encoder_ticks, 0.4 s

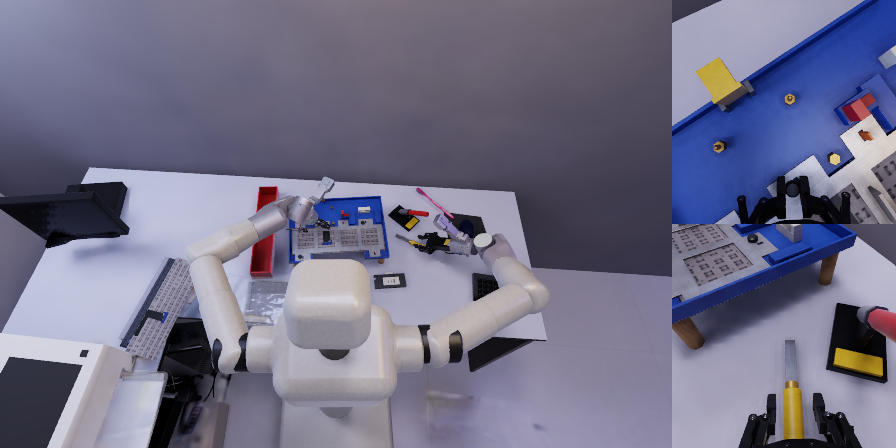R joints 68 62 -114 -60 71 -22 47, 469 -340 40, 42 70 -57, 86 -51 0, 35. L joints -79 27 94 -78 -115 48 35, 538 41 86, 36 -22 -90, -51 -86 1, 13. Camera -182 1 1288, 51 -1 -86, -3 -100 0
2826,2748,753,1362,2858,1793,2579,35,1145,2356,3113,1155,739,2597,2443,13

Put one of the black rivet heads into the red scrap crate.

2826,2748,753,1362,2858,1793,2579,36,1118,2365,3105,1137,698,2619,2477,0
